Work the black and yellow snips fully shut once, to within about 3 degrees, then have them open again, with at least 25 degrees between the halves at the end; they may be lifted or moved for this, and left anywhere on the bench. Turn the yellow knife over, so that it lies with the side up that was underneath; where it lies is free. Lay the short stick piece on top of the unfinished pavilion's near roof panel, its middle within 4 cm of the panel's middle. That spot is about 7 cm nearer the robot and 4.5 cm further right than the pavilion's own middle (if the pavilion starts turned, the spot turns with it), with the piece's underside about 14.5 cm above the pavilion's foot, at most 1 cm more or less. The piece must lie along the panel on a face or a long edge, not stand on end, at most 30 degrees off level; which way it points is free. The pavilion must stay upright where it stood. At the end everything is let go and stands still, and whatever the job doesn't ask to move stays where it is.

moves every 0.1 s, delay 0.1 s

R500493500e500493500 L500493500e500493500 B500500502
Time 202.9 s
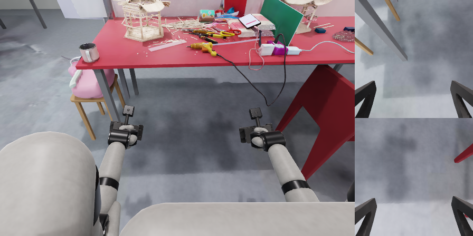C546 R588659381514567573598479502089e576604265 L443657383486566574598521499089e456603266

R499487499e500486500 L501486500e500486500
R499482499e500481500 L500480500e500480500
R500480499e500479500 L500478500e500479500
R500479499e500478500 L501478500e500478500
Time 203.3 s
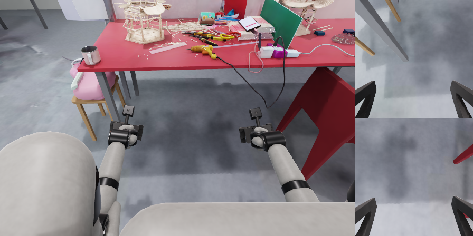C546 R590661383514567572598479501090e577606267 L445659386487566574598521499089e458606269

R500479499e500478500 L501478500e500478500
R499479499e500478500 L501478500e500478500
R499479500e500478500 L501478500e500478500
R500479499e500478500 L501478500e500478500
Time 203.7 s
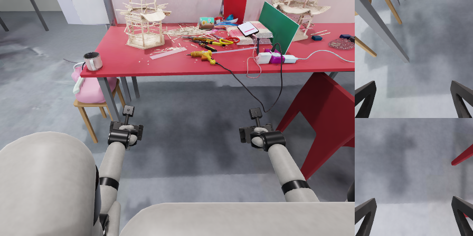C546 R587657383514567572598479501090e574602267 L442655386487566574598521499089e455601269

R500478500e500478500 L500478500e500478500
R499478500e500478500 L500478500e500478500
R499479499e500478500 L501478500e500478500
R500478499e500478500 L500478500e500478500
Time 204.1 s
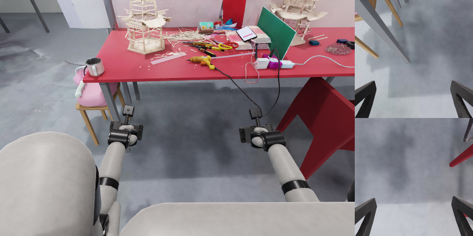C546 R588655381514567572598479501090e575600265 L444653384487566574598521498089e455600267

R500478499e500478500 L500478500e500478500
R499479499e500478500 L500478500e500478500
R499479500e500478500 L500478500e500478500
R500479499e500478500 L500478500e500478500
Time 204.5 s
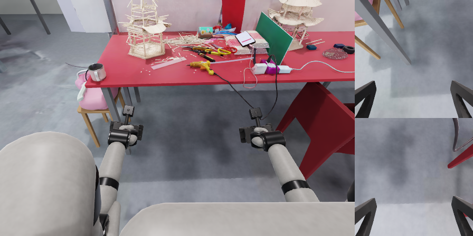C546 R586662379514567573598479501090e574607263 L441660382486566574598521499089e454606265

R500479499e500478500 L501478500e500478500
R500479499e500478500 L501478500e500478500
R500479499e500478500 L500478500e500478500
R499479499e500478500 L500478500e500478500
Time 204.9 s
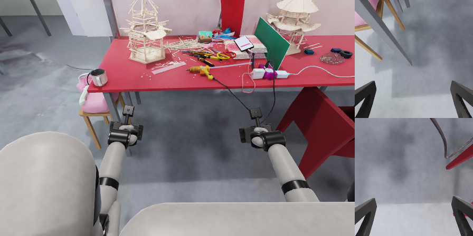C546 R588654382513567573598479502090e576599266 L443652384486566574598521499089e456599267

R499479500e500478500 L500478500e500478500
R500478500e500478500 L500478500e500478500
R500478500e500478500 L500478500e500478500
R500479499e500478500 L500478500e500478500
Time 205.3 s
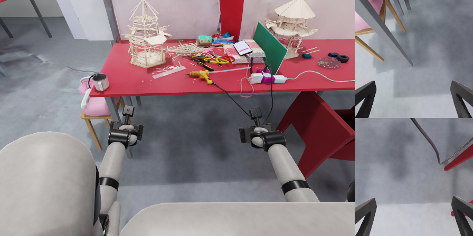C546 R584661380514567572598479501090e571607264 L439659383487566574598521499089e452606266

R499479499e500478500 L501478500e500478500
R499478500e500478500 L500478500e500478500
R500478500e500478500 L500478500e500478500
R500479499e500478500 L500478500e500478500
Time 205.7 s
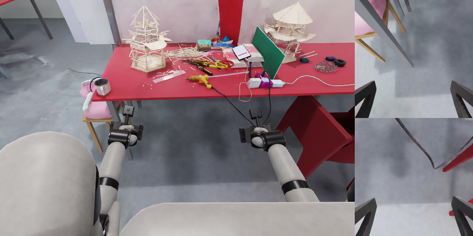C547 R589661380514567572598479501090e576606264 L444659384487566574598521499089e456606266

R500479499e500478500 L500478500e500478500
R500479500e500478500 L500478500e500478500
R500479500e500478500 L500478500e500478500
R500478500e500478500 L500478500e500478500
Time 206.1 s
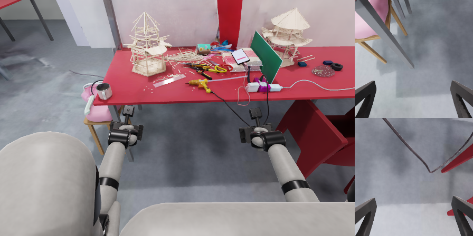C546 R590658381514567572598479501090e577603265 L445656384487566574598521499089e457603267

R499477500e500478500 L500478500e500478500
R499478500e500478500 L500478500e500478500
R500479499e500478500 L500478500e500478500
R500478500e500478500 L500478500e500478500
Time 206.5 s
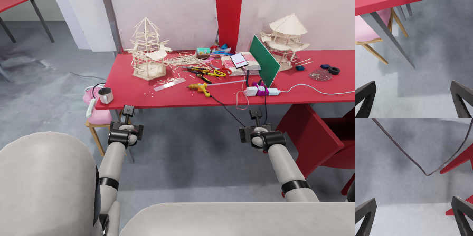C546 R587659382514567572598479501090e574605266 L442658385487566574598521498089e454604268

R500478500e500478500 L500478500e500478500
R499479499e500478500 L500478500e500478500
R499479499e500478500 L500478500e500478500
R500479499e500478500 L500478500e500478500
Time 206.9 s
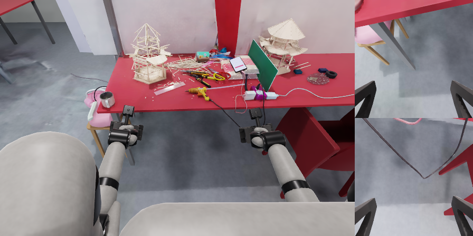C546 R588659382514567572598479501090e575604266 L444657385487566574598521498089e456604268

R500478500e500478500 L500478500e500478500
R500478500e500478500 L500478500e500478500
R500478500e500478500 L500478500e500478500
R500479499e500478500 L500478500e500478500
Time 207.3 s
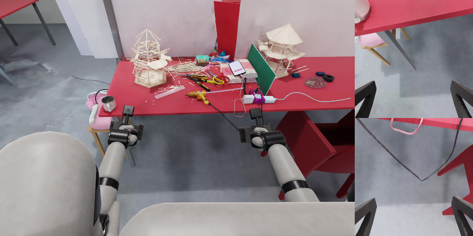C546 R586657381514567572598479501090e574603265 L442655384487566574598521499089e454602267

R500479499e500478500 L500478500e500478500
R500479499e500478500 L500478500e500478500
R500478500e500478500 L500478500e500478500
R500478500e500478500 L500478500e500478500
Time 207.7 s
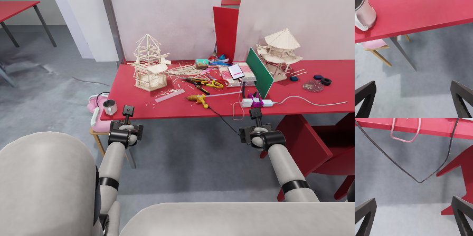C546 R589661384513567573598479502090e578606268 L445659386486566574598521500089e458606269

R500483500e500482500 L500482500e500482500
R500490499e500489500 L500489500e500489500
R500495499e500494500 L501495500e501494500
R500498499e499495500 Le501495500
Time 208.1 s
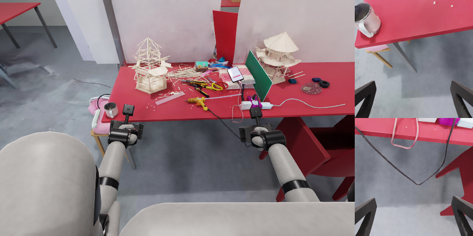C546 R589658381514567573598479501090e577604264 L445656383487565575598521499089e457603266

Re499496501 Le501495500
Re499496500 Le501496500
hold
hold
hold
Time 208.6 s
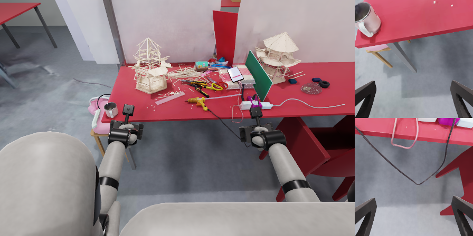C546 R589658381514567573598479501090e577604264 L445656383487565575598521499089e457604265

hold
R498497497498495499466 L509495488501506497471
R496496494495491499466 L518492476503512494471
R497497495496492499481 L515497477502510496484
R497497495496491499500 L515501475501511496500
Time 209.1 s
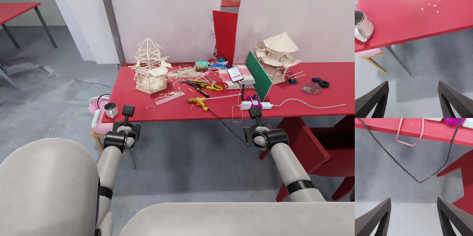C546 R588657379510570571597478508054e581603263 L449653379496563577598517491059e453605258

R492495495495488499500 L520493474504514493500
R497494497496492499500 L514492481503510495500
R498494497496492499500 L511497478502510496500
R494495494495488499500 L519492475504514494500
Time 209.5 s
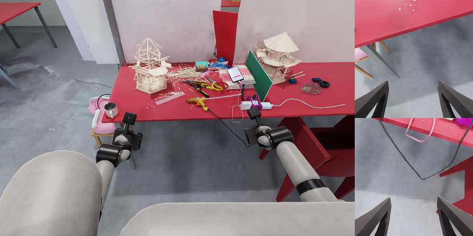C546 R587657377503574567595477522054e586601262 L456652369513560579596510476059e449605247

R496495496497491499500 L512494481503510496500
R498495496496492498500 L513498479501510495500
R494495494494489499500 L518491476504514493500
R497494497497492499500 L512493483503510496500
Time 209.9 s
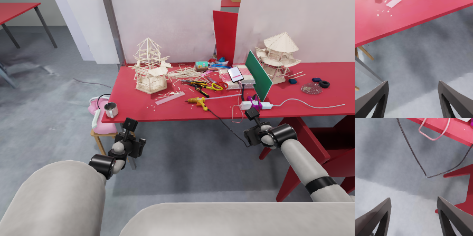C546 R584656374495578562590477536054e592597262 L462649361531555578592504460059e445604238

R500493498497492498500 L512497480502510496500
R494495494495488499500 L518491476504515493500
R495493494494487498500 L520490471504517492500
R498491495494487498500 L521493469503516493500
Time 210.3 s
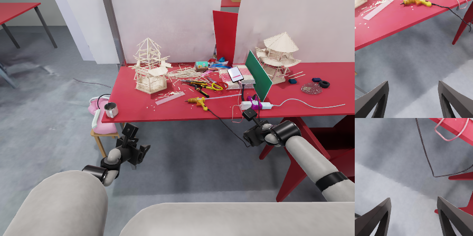C546 R582655372488582555584479550054e598592263 L469646352550547573583499444059e441602231

R496492494494487498500 L522491470505516493500
R497492495494487497500 L521491471505517492500
R495492495494486498500 L520492471504517492500
R496491496495486498500 L519491471504516493500
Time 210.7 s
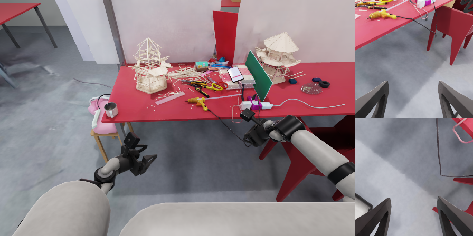C546 R579653368481588544573482567054e604585266 L479642341571536561567495426059e438599224

R498492495495487497500 L519492470504516493500
R497494494494487498500 L519492470504517493500
R497494494494486498500 L518492470504516493500
R499492495495487497500 L519491470504516492500
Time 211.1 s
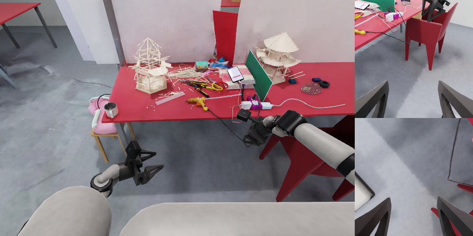C546 R577651365476592532558487580054e607579269 L487638329586524544547494412059e437597222

R500494498497492498500 L512496480502510495500
R499495497496492499500 L512497481502510496500
R497496493494489499500 L518492474504514494500e494494503
R499495496497492499500 L514494481502510495500e493494503
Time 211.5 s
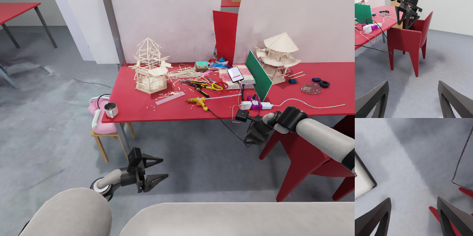C546 R575650363474594523546491588054e609574272 L493635319594515529530495405059e436596221

R500494499498493498500 L511495483502509496500
R498496495496491498500 L512492481504511495500
R496495495495491499500 L514492480504511495500
R500495498497493499500 L510494485503508497500
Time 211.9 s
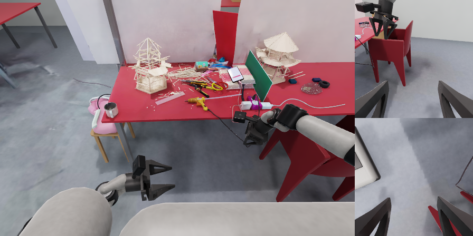C546 R574649361474595515535495593054e609571273 L499633311599507516516496401059e435595221

R501496499498494499500 L508494488502506497500
R500498497497495499500 L507495490502506498500
R500498497498496499500 L506495491502505498500e494495505
R500497499499497500500 L505496493502504499500e494495506
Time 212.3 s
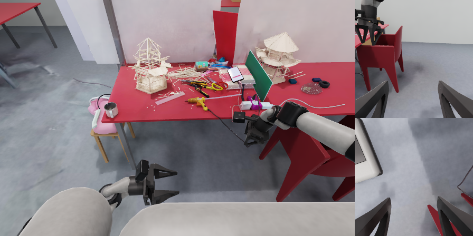C546 R573648360475596510529497596054e609569275 L503632306600503507507498400059e435595222

R500498498498497500500 L503497495502503499500
R500498498498497500500 L503497496502503499500
R500498498498497500500 L504497495501503499500
R499498498499497499500 L503497495501503499500
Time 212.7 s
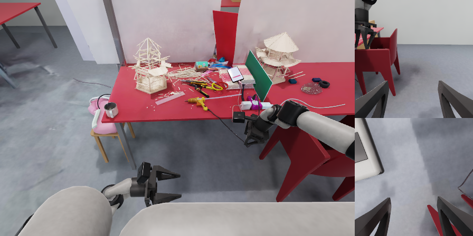C546 R573648359474596508526499597054e609568275 L504631303600501503503499400059e433594223

L502497497
L501498499
R501498500 L500498500
R501498500
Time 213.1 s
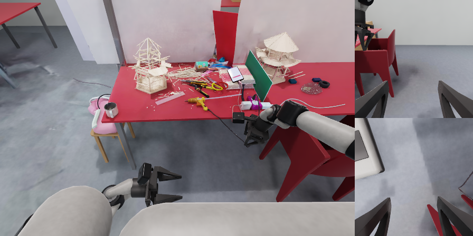C546 R573648359475597507524499597054e609568275 L505631303600501502502499400059e433594223

hold
hold
hold
hold
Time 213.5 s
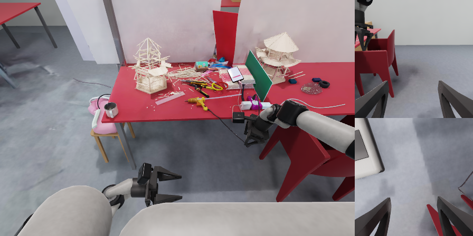C546 R573647359475597507524499597054e609568276 L505631302600501501501500400059e433594223

B505501500
B510502500
B514503500
B517504500
B518504500
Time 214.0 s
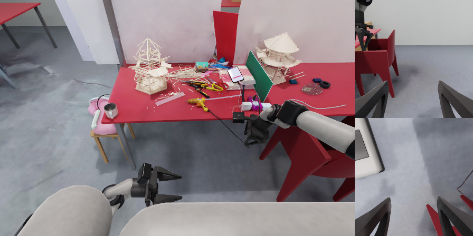C546 R573647360475597507524499597054e609568276 L505631303600501501501500400059e433594224

B518504500
B518504500
B518504500
B519505500
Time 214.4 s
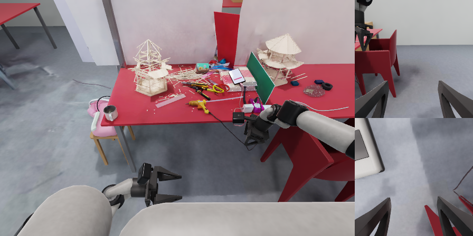C546 R571644359475597507523499597054e609564275 L504627301600501502502500400059e433591221

B519505500
B519505500
B519505500
B518504500
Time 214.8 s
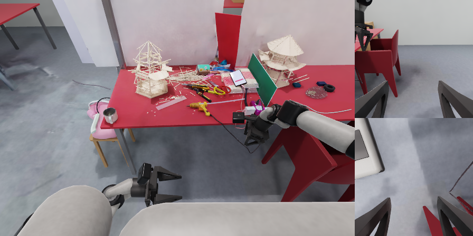C546 R569646364475597507523499597054e606566280 L501629307600501501501500400059e430593227

B518504500
B518504500
B518504500
B519505500
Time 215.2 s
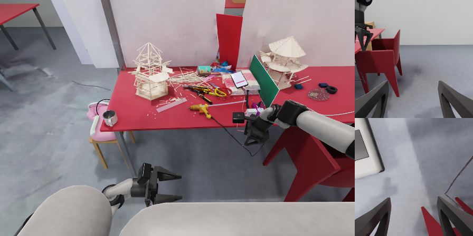C546 R571645362475597507523499597054e609566279 L504629305600501502502500400059e433592225

B519505500
B519505500
B518505500
B518504500
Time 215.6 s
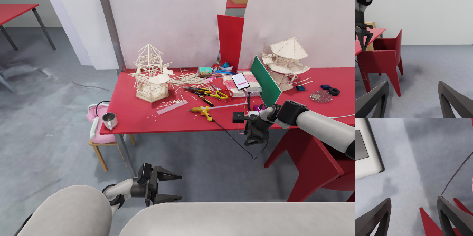C546 R570648364475597507524499597054e606569280 L502631307600501501501500400059e430595228

B518504500
B518504500
B519504500
B519505500
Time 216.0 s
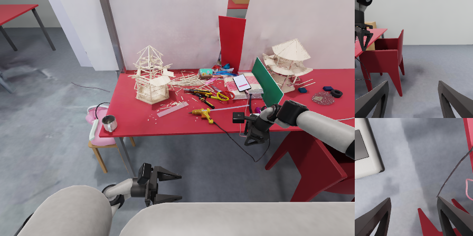C546 R570647361475597507524499597054e606567277 L502630304600501501501500400059e430594225

B519505500
B518505500
B518504500
B518504500
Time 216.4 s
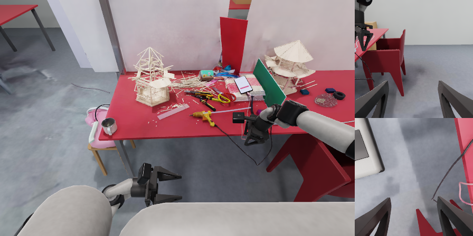C546 R571648361475597507523499597054e608569277 L503632304600501501501500400059e432595224

B518504500
B519505500
B518505500
B519505500
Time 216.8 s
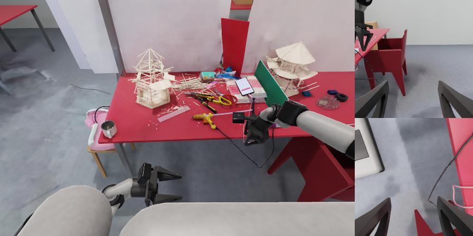C546 R575648361475597507524499597054e611569277 L507632305600501500500500400059e435595226

B518504500
B519504500
B518504500
B519505500
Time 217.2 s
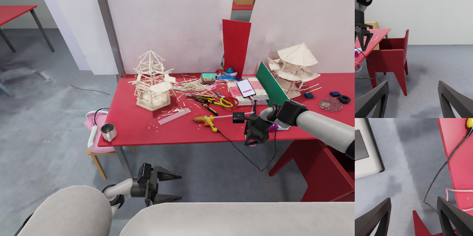C546 R569648361475597507523499597054e606568277 L502631304600501501501500400059e430595225

B518505500
B519505500
B519505500
B519504500
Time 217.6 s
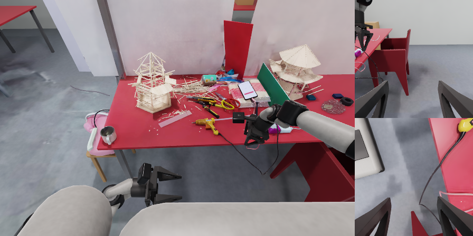C546 R572648362475597507523499597054e609568279 L504631305600501501501500400059e433595225

B518504500
B518504500
B518504500
B518505500
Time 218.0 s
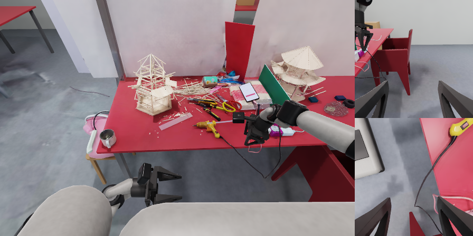C546 R571647363475597507523499597054e608567280 L503630307600501501501500400059e432594227

B518505500
B519505500
B519504500
B519504500
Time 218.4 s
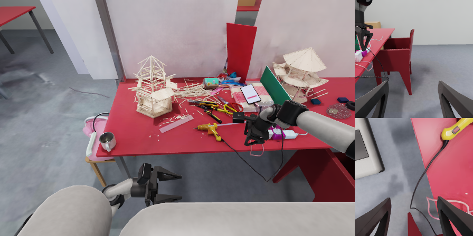C546 R570646361475597507524499597054e607566277 L502629304600501500500500400059e430593225

B519504500
B518505500
B518505500
B518505500
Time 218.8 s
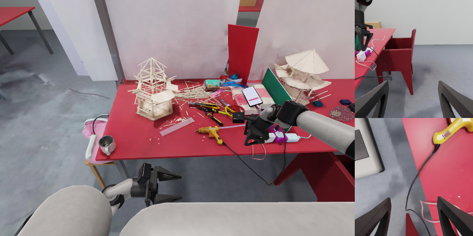C546 R570651359475597507523499597055e607571275 L502634302600501501501500400059e431598222

B518504500
B518504500
B519504500
B519505500
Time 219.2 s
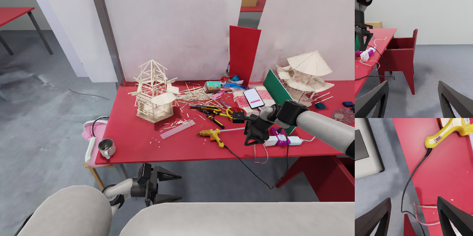C546 R578649364475597507522499597055e616569281 L511632306600501502502500400059e440596226

B519505500
B518505500
B518504500
B518504500
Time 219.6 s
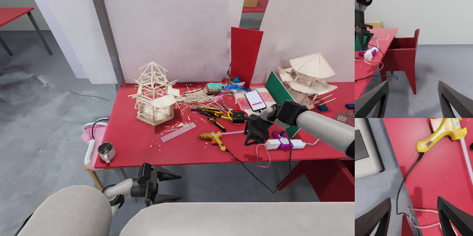C546 R571648359475597507524499597055e607568275 L503631303600501500500500400059e431595224

B518504500
B519504500
B519505500
B519505500
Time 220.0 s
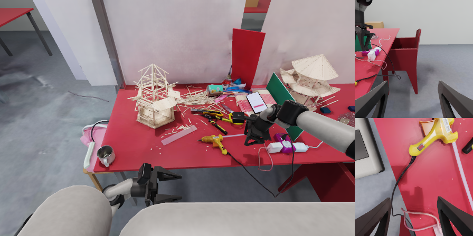C546 R571647363475597507523499597055e608567280 L504630306600501502502500400059e433594226

B518505500
B518505500
B518504500
B518504500
